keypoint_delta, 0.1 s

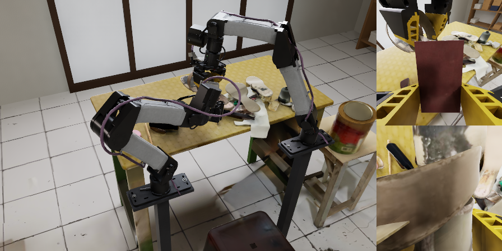R 75 702 1137, -14 98 -13, 75 19 63, 63. L 78 718 1013, 22 42 88, 97 3 -25, 54. Camera 874, 0 62 78, 100 0 0

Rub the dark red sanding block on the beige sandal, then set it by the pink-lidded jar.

R490516510554514528467491500 L451505484474556463558557453
